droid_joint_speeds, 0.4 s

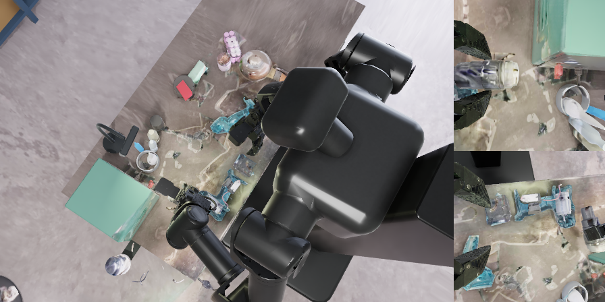R joints -1 -34 56 -123 22 64 40, 216 -45 126, 8 36 -93, 98 -21 0, 66. L joints 13 25 -11 -108 61 60 44, 291 227 78, 30 2 -95, 6 -100 0, 52. Camera 81 267 1487, 12 -19 -97, -84 -54 0

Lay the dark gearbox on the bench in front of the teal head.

[-0.01, 0.01, 0.01, 0.01, 0.01, 0.00, 0.00, 0.30, -0.44, -0.10, -0.31, 0.28, -0.14, 0.14, -0.11, 0.61]
